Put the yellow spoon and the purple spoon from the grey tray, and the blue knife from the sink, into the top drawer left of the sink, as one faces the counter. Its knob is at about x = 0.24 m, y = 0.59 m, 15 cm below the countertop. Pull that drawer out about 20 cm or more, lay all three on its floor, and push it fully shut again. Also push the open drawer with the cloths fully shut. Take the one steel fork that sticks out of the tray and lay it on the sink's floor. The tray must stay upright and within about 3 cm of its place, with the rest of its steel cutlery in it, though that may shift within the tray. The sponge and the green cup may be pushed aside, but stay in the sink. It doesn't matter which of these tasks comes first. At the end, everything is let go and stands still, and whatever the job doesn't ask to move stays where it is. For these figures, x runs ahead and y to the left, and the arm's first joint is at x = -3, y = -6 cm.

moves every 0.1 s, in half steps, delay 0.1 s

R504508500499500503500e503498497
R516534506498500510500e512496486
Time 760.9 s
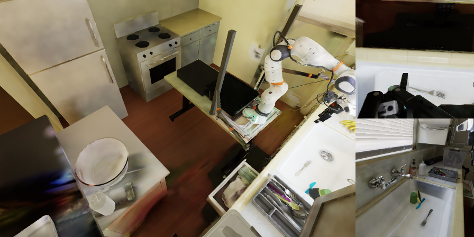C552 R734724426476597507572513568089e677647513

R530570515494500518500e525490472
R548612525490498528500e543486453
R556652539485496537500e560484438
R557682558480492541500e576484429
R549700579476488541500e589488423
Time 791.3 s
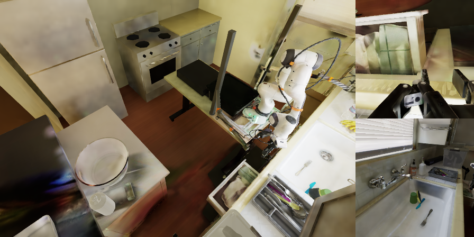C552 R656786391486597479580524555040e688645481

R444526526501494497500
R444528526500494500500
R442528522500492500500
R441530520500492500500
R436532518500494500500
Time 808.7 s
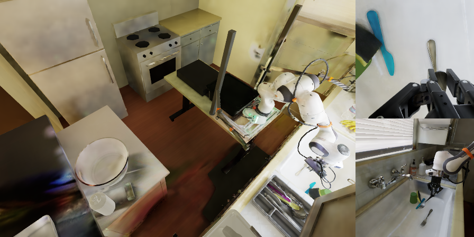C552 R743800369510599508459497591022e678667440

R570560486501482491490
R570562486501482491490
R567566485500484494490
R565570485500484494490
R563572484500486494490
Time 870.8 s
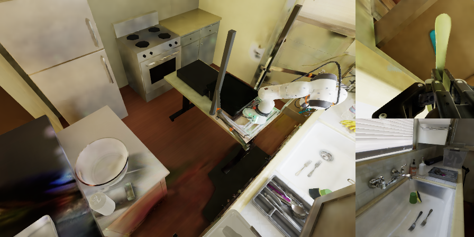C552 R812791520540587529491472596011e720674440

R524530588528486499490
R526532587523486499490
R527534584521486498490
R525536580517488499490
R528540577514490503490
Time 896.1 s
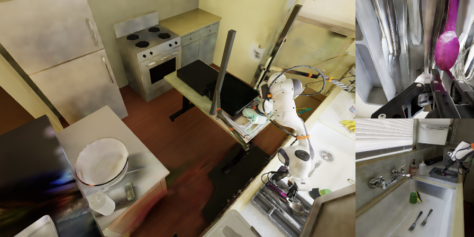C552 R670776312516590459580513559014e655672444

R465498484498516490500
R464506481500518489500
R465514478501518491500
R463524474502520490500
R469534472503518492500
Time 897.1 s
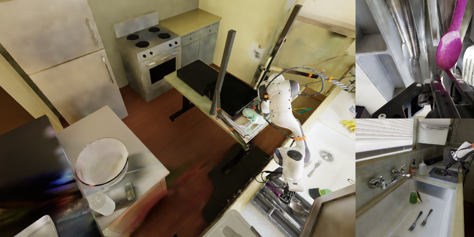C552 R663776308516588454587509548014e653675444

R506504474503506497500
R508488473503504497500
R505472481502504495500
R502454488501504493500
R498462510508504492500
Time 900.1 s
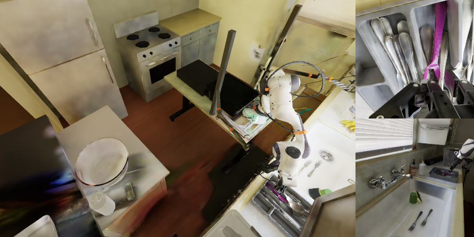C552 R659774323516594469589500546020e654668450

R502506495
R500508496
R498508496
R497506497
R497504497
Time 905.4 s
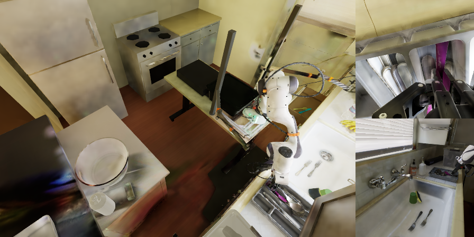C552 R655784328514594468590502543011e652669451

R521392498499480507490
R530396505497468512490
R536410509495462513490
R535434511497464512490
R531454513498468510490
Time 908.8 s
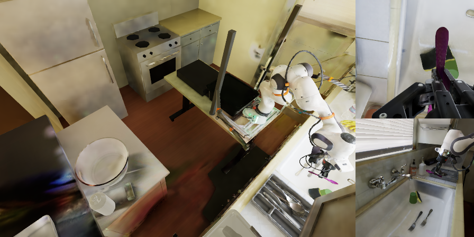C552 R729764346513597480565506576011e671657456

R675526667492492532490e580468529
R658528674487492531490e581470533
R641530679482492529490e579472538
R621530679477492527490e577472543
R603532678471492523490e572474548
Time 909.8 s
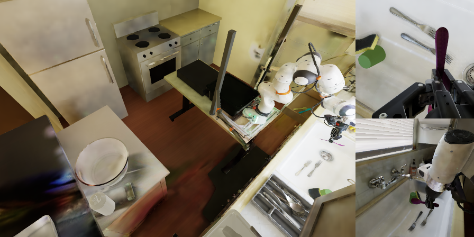C552 R785771414492592462546538580011e694649466

R527524621464486498490e543488549
R522522608467486494490e537490547
R516520595471486493490e531492543
R512518580475488491490e527494538
R508516566477490492490e522494532
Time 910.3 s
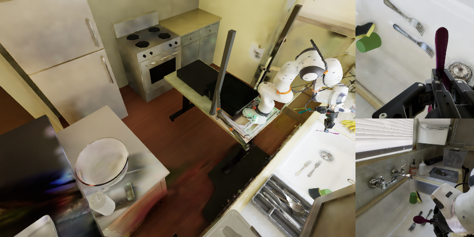C552 R791774439497582443539553575011e701647474

R504514550482492493490e517496525
R501512534486494493490e512498519
R499510518491496493490e505498513
R499510507494496496490
R497508503496498495490
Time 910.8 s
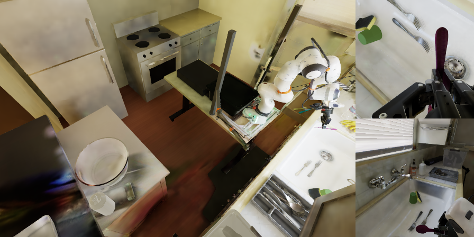C552 R792775445501578438538557572011e703647477

R497508503
R497508503
R498510505
R498508505
R502506504
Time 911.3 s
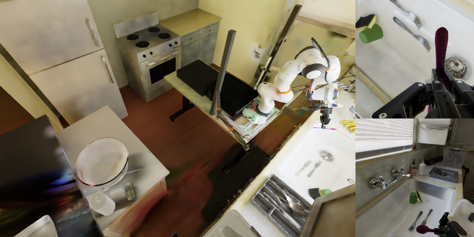C552 R791776445502577436539558571011e703647477

R503502503
R504502500
R504502500
hold
hold
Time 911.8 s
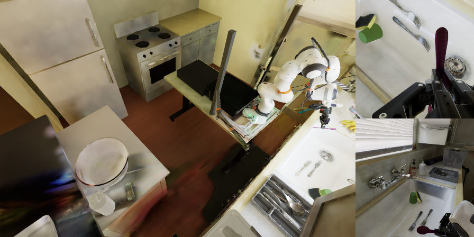C552 R792776446502577436539558571011e704647478

hold
hold
hold
hold
hold
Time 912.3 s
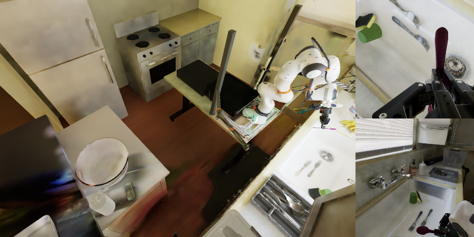C552 R792776445503577436539558572011e703647478

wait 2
R504498514506496500490
R507498527514494496490
R509496548523492492490
R512494564529488492490
R511494578535484492490
R510494585539482490490
R510496589541482489490
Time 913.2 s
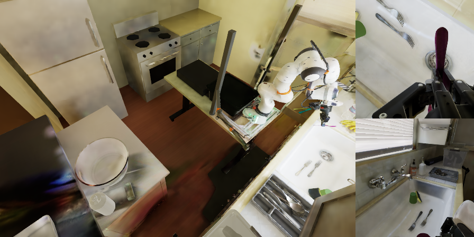C552 R795776453510584446538547580011e699648472

R508496590540482487490
R508496592538480488490
R508498590537478489490
R508498590537478489490
R507502588534478488490
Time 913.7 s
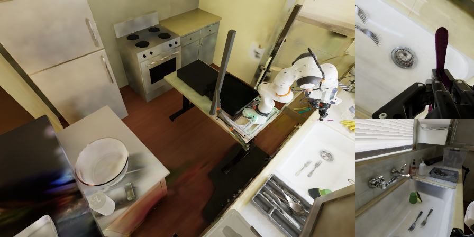C552 R799775468522592467533525591011e692651461

R508504586534478488490
R509508587534476488490
R511510589532476489490
R512510590530476489490
R515512591528476488490
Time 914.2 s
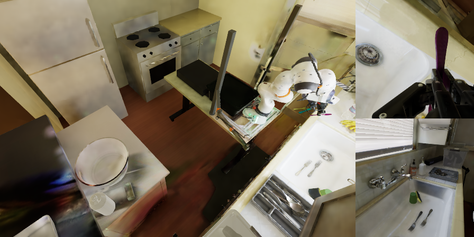C552 R802776482534593489523503597011e690655455

R517514591528476488490
R517518591526476489490
R516520589526478489490
R518522588524478490490
R522522584522482491490
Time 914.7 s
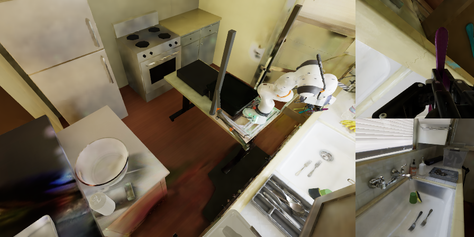C552 R805778497542590510509485598011e696657451

R527522580520482491490
R533522577518484492490e582536474
R535526577517484493490
R534528581519486494490
R535530583520486496490
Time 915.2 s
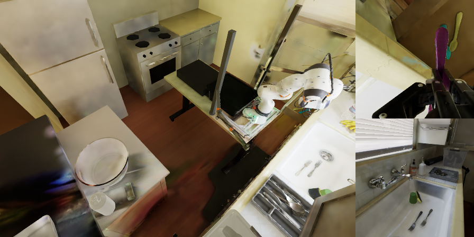C552 R808783510545586526496473596011e708662447

R535534583523486497490
R535538583522486500490
R533542584522486501490
R533546584520488502490
R533548584516486502490
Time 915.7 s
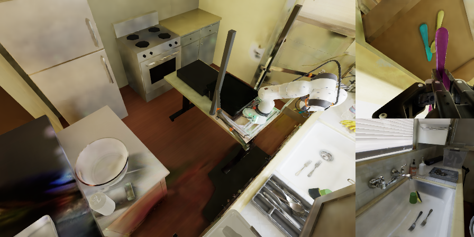C552 R812788521544581538487464592011e719673440

R535552583512488502490
R534556581510488502490
R536560580506488504490
R535562578504490505490
R536566576500490504490
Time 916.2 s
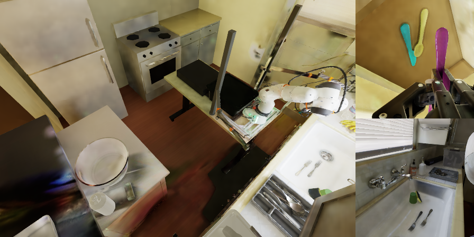C552 R817794533540578547481457588011e731686436

R536568576496490506490
R536570574492490508490
R535572572491492508490
R534572570487494510490e576564542
R533574568483494511490
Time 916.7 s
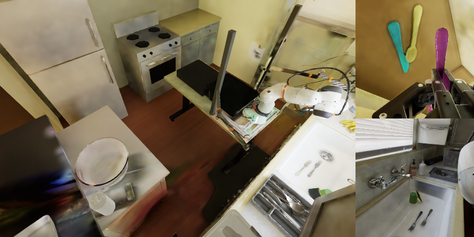C552 R823803544537580547478458588011e743695440

R533576567479496513490
R532578565478496516490
R531580563474496515490
R531582558470496517490
R530586555465498519490
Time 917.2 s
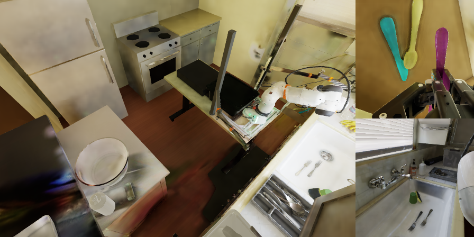C552 R830812553532587538480468592011e753701449

R527584549465498519490
R517570541472498516490
R507568532477496516490
R500570522480496515490
R495570515483496516490
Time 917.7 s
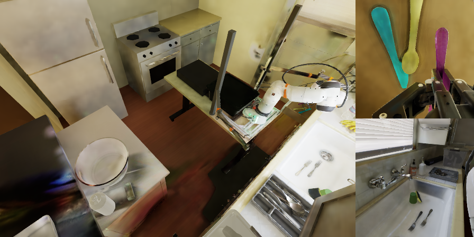C552 R836820559527594522482482597011e762705462

R491566515485496515490
R487560516487496516490
R483554516488496514490
R483552516488498514490
R480552515488498514490
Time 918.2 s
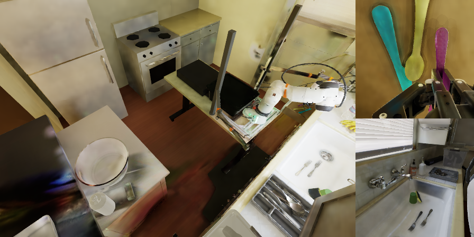C552 R838826559523596517483487598011e765708466

R480550515488496514490
R478546516490496513490
R478540514492496512490
R478536514492496512490
R477532512494496511490
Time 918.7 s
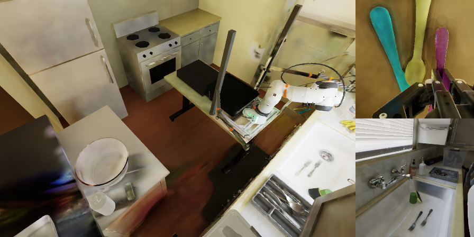C552 R838829560522596515483488598010e766710468

R477530512494496511490
R478530514493496509490
R478530514493496509490
R481526512495496509490
R489518509496498506490
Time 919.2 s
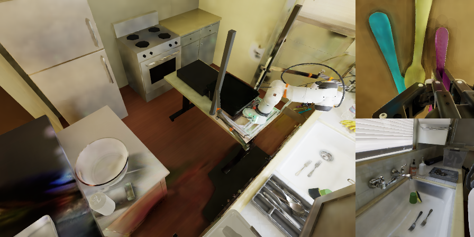C552 R836832560519597514483490598010e767711469

R497508503
hold
R502498495
R500496496
R498498496
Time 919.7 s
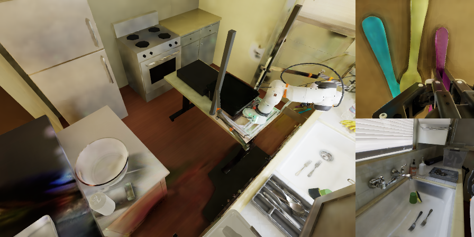C552 R836833561517598512482491598010e767713471

R497498497
R497498497
R497498499
R497498499
R497498499
R497498499
R497498499500500500514
R497498499500500500513
R497498499500500500513
R497498499
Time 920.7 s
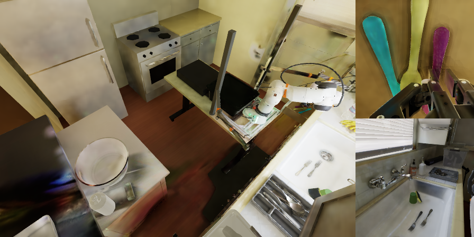C552 R836833561517598512482491598021e767713471

R497498499
R497498499
R497498499
R497496499
R497496499
hold
R500496500
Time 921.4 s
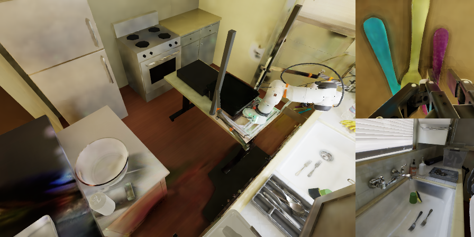C552 R835834561516598512482491598024e767712470

R499464503509500496500
R500434506518500492500
R495412515532500489493
R490402522543502484493
R478410531550506485489
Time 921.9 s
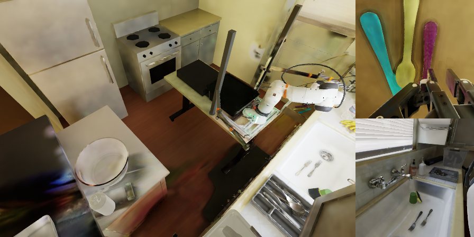C552 R835823563520595524482479596017e764710465

R471418540553508486494
R467426555553512493485
R466430569555514496490
R467440577549516503492
R469452580545518509500
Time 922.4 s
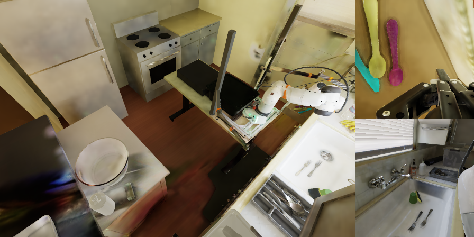C552 R830811570527584547485455588000e760709455

R472466582539520516500
R474474583535524520500
R476486582530528524500
R474494583524530527500
R473510579517534530500
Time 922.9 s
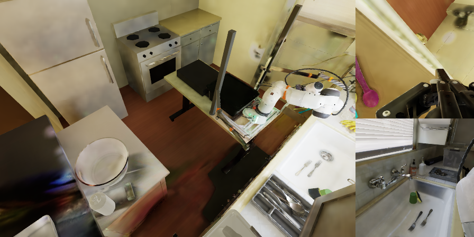C552 R823805582524577559503439579000e760714454

R468522574511536530500
R468538559501540528500
R471548545495542524500
R472556527491542519500
R474560515487542514500
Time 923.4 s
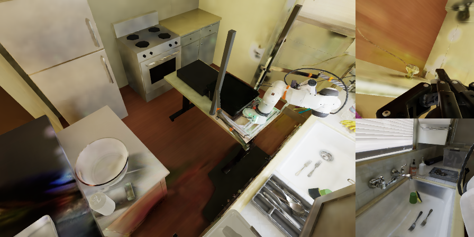C552 R814811592523581555530441575000e763717459

R480560498482540510500
R487560486480538504500
R510546472480536498500
R529534460482532493500
R547518452482528488500
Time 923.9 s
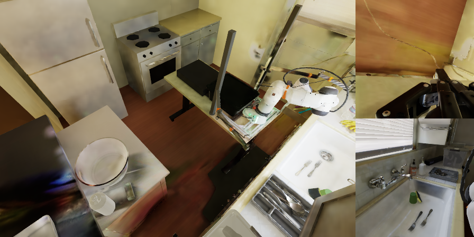C552 R810821589528588537550453573000e765717463

R556506448483524485500
R565500442482522484500
R571498433481522482500
R575498427479522481500
R577496426481520480500
